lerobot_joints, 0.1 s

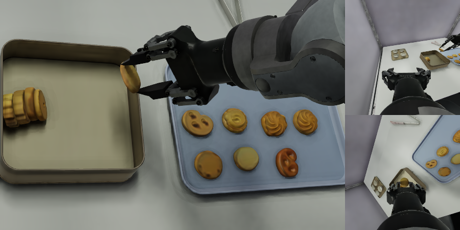R joints -26 53 -31 110 147 18 68, 450 -16 109, 30 38 -88, -70 -54 -47, 39. L joints 129 -72 -75 -135 -27 30 30, 299 362 173, 79 -17 -59, -23 -97 -3, 102. Camera 152 197 702, 35 -37 -86, -14 -93 34
{"right_j1.pos": -25.7, "right_j2.pos": 52.6, "right_j3.pos": -31.0, "right_j4.pos": 110.3, "right_j5.pos": 146.7, "right_j6.pos": 17.7, "right_j7.pos": 67.9, "right_grip.pos": 38, "left_j1.pos": 129.1, "left_j2.pos": -72.4, "left_j3.pos": -75.1, "left_j4.pos": -135.1, "left_j5.pos": -27.1, "left_j6.pos": 30.1, "left_j7.pos": 29.8, "left_grip.pos": 100}

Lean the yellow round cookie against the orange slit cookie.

{"right_j1.pos": -31.6, "right_j2.pos": 54.7, "right_j3.pos": -26.7, "right_j4.pos": 108.6, "right_j5.pos": 152.4, "right_j6.pos": 21.0, "right_j7.pos": 61.4, "right_grip.pos": 35, "left_j1.pos": 129.1, "left_j2.pos": -72.4, "left_j3.pos": -75.1, "left_j4.pos": -135.1, "left_j5.pos": -27.1, "left_j6.pos": 30.1, "left_j7.pos": 29.8, "left_grip.pos": 100}
